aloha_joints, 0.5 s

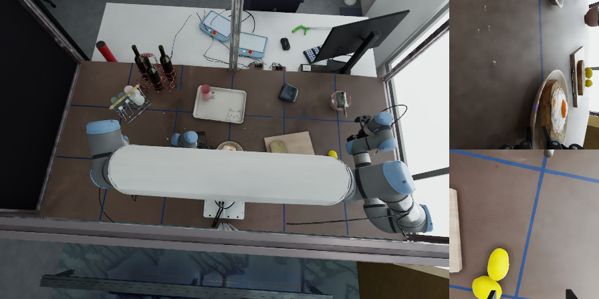R joints 85 -106 107 -92 132 -7, 362 -799 194, -10 -4 -99, 20 -98 2, 88. L joints -21 -119 -95 23 114 91, 292 78 28, -6 -82 -57, -5 -57 82, 19. Camera -143 13 1584, 28 1 -96, 5 -100 1
[-0.374, -2.082, -1.666, 0.410, 1.985, 1.580, 0.22, 1.476, -1.850, 1.876, -1.604, 2.297, -0.121, 1.00]

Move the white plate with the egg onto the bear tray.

[-0.369, -2.098, -1.651, 0.414, 1.982, 1.580, 0.22, 1.476, -1.850, 1.876, -1.604, 2.297, -0.121, 1.00]
